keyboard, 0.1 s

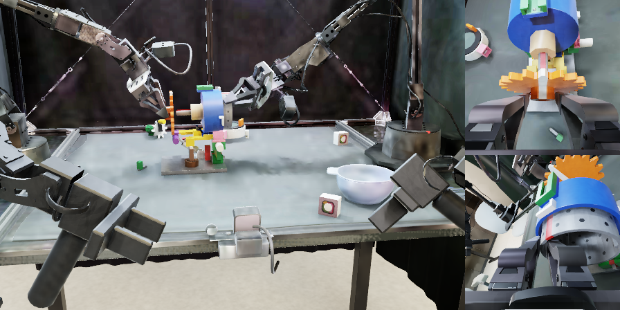R -6 198 1067, -77 32 -56, -18 72 67, 3. L -165 225 1072, 57 79 22, 15 17 -97, 30. Camera 369, 0 30 95, 100 0 0

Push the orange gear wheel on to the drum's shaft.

R> x3 L> x30
